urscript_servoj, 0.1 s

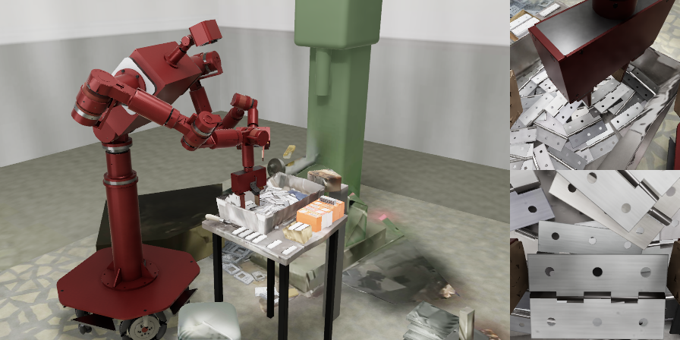R joints 11 116 16 -38 43 83 92, 365 29 48, 5 -3 -100, -50 -86 0, 63. L joints 28 84 -61 -118 -44 79 26, 338 133 208, 28 -78 -56, -94 -34 0, 74. Camera 1001 -1681 858, -32 88 -34, 94 34 0
servoj([0.1918, 2.0182, 0.2820, -0.6551, 0.7526, 1.4443, 1.6066]) # right
rq_move(39) # right
servoj([0.4878, 1.4699, -1.0713, -2.0660, -0.7634, 1.3801, 0.4483]) # left
rq_move(1) # left

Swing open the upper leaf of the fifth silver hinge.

servoj([0.1579, 2.0187, 0.3445, -0.6462, 0.6804, 1.4470, 1.5774]) # right
rq_move(0) # right
servoj([0.4671, 1.4681, -1.0680, -2.0633, -0.7611, 1.4026, 0.4288]) # left
rq_move(0) # left
